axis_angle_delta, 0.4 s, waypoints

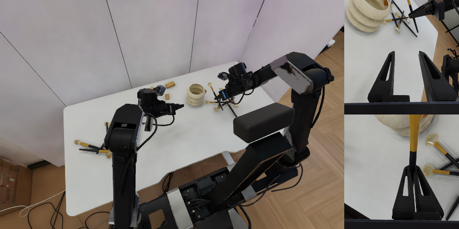R 390 -234 115, 42 40 -81, 29 -91 -30, 7. L 377 -11 175, 17 -92 -34, -70 -36 62, 36. Camera -44 193 802, 51 -21 -83, -37 -93 0

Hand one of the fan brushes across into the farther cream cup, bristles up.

right position: -2.4 5.0 1.3; rotation: 0.80 -0.40 -0.45 6.9; gripper: 0.0
left position: 0.9 -5.5 -0.3; rotation: -0.47 0.57 -0.67 11.5; gripper: 3.6
